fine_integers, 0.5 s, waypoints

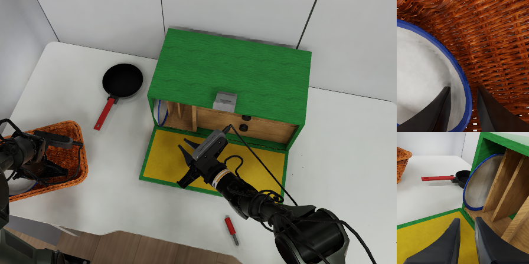R 357 56 140, 58 77 -25, 81 -55 20, 15. L 227 452 41, -6 27 -96, 9 -96 -27, 26. Camera 12 -48 990, 42 8 -91, 20 -98 0
35657,5590,14028,-18496,-11706,-15929,1481,22666,45183,4132,-28647,-1360,725,2585

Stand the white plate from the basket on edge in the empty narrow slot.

32580,-123,15399,-16697,-17354,-15942,2348,22573,45200,5785,-28656,-1365,626,0
